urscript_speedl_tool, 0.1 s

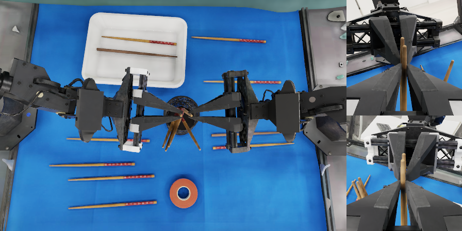R 48 426 94, -100 1 -7, -7 -29 96, 4. L 13 424 94, 99 2 -10, -10 28 -95, 3. Camera 665, 2 98 21, 100 -2 0

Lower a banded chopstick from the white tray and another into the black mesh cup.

speedl(in_tool([0.005, 0.001, 0.000, 0.00, 0.00, 0.00]), a=5) # right
rq_move(255) # right
speedl(in_tool([-0.004, -0.005, 0.001, 0.00, 0.00, 0.00]), a=5) # left
rq_move(255) # left
